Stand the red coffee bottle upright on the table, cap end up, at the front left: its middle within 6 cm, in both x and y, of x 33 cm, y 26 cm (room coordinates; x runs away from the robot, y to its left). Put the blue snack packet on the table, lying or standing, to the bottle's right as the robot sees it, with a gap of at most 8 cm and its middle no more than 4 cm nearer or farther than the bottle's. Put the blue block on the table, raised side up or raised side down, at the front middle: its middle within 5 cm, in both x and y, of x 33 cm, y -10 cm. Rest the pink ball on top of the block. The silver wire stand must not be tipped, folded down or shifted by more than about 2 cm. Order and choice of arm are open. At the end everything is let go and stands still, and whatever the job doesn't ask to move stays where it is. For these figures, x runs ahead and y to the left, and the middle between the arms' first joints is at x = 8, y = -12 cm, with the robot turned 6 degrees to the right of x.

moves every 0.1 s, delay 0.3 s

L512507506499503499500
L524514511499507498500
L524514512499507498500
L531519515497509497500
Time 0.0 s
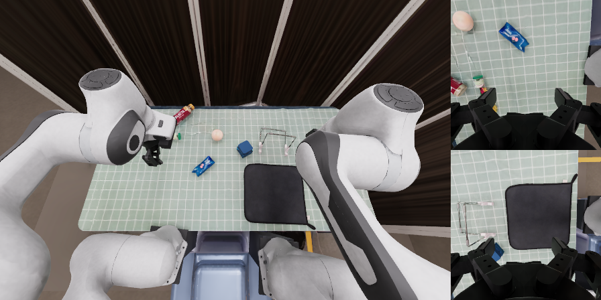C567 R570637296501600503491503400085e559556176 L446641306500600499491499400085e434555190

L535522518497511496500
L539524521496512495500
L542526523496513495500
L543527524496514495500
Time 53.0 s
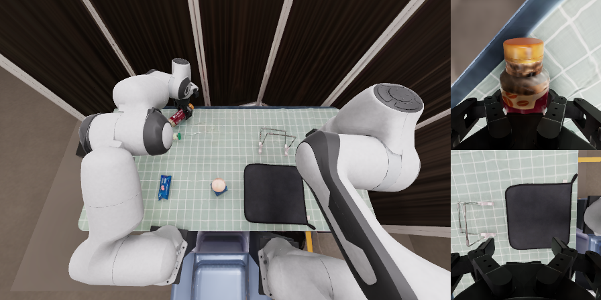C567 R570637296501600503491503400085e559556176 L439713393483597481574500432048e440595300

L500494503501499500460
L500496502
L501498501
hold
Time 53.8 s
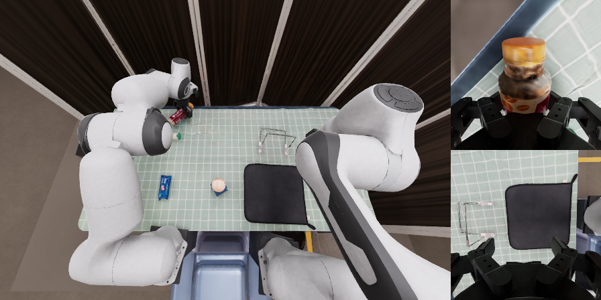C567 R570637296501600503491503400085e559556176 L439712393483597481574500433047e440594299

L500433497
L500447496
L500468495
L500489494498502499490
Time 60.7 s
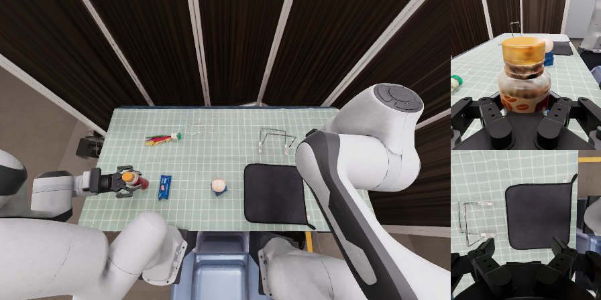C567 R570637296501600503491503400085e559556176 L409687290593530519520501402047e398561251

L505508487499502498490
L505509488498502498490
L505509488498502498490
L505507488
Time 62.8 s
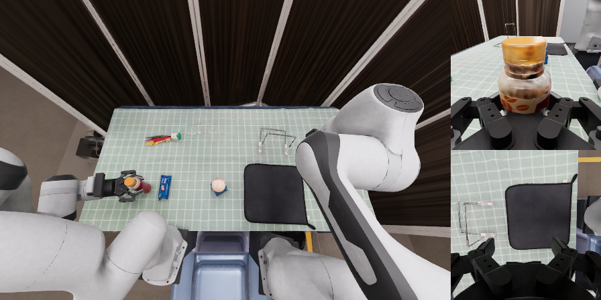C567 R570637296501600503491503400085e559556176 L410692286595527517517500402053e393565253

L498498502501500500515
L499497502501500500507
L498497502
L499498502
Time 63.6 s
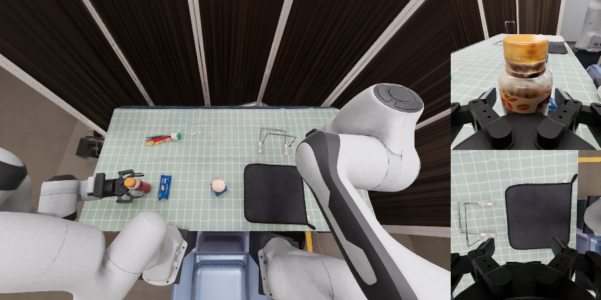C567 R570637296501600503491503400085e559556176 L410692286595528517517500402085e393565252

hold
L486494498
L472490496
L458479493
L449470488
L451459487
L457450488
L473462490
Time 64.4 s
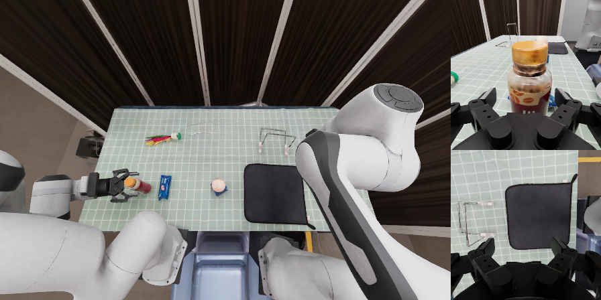C567 R570637296501600503491503400085e559556176 L402687286594527518518502402085e394564250

L486477493497501500500
L496492494497502500500
L500499494497502499500
L501502494497502499500
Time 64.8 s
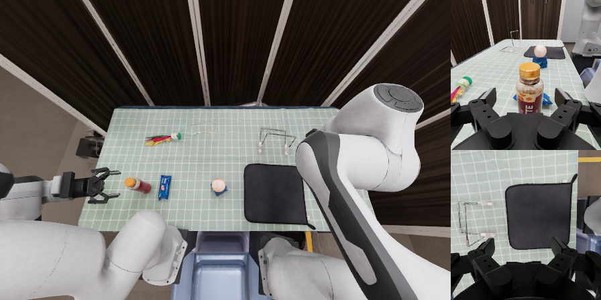C567 R570637296501600503491503400085e559556176 L391675285594528519519502402085e395562246

L501502494497502499500
L501502495
L500502497
L500502498
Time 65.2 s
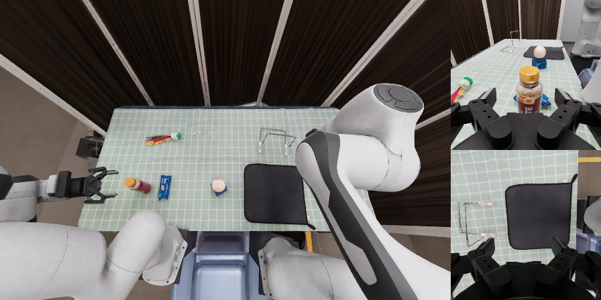C567 R570637296501600503491503400085e559556176 L391674284594528518518501402085e396561246

hold
hold
hold
hold
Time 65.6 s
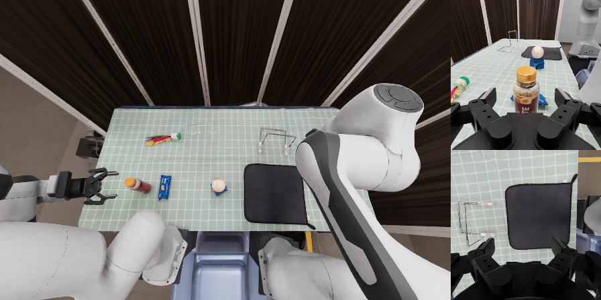C567 R570637296501600503491503400085e559556176 L392675283595528517518500402085e396561246

hold
hold
hold
hold
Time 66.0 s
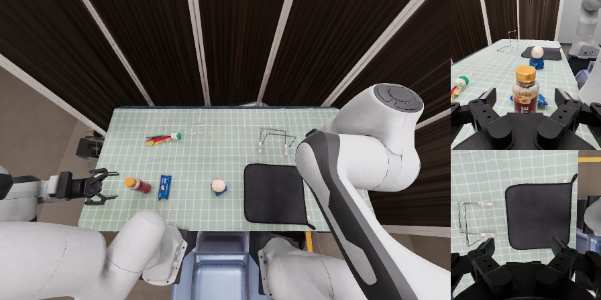C567 R570637296501600503491503400085e559556176 L392675283595528517518499402085e396561246

hold
hold
hold
hold
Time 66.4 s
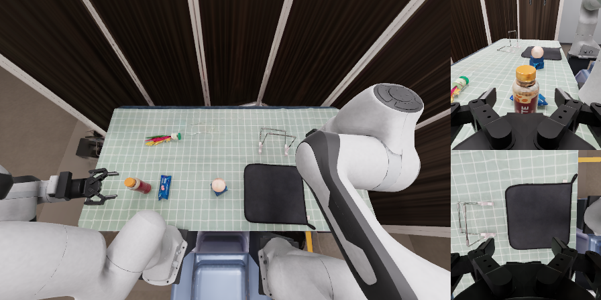C567 R570637296501600503491503400085e559556176 L391675283595528517518499402085e396561246

hold
hold
hold
hold
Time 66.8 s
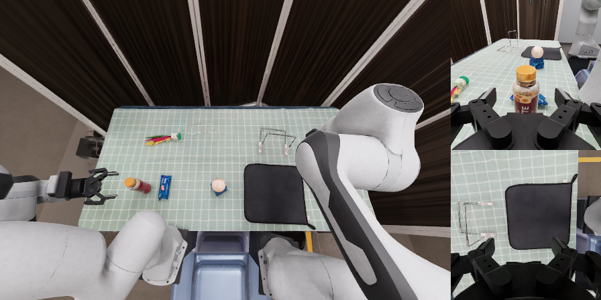C567 R570637296501600503491503400085e559556176 L391675283595528517517499402085e396561246

hold
hold
hold
hold
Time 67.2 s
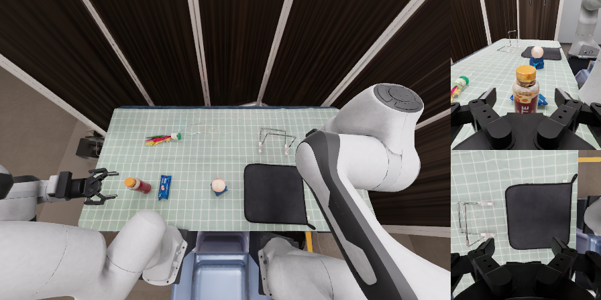C567 R570637296501600503491503400085e559556176 L391675283595528517517499402085e395561246

done
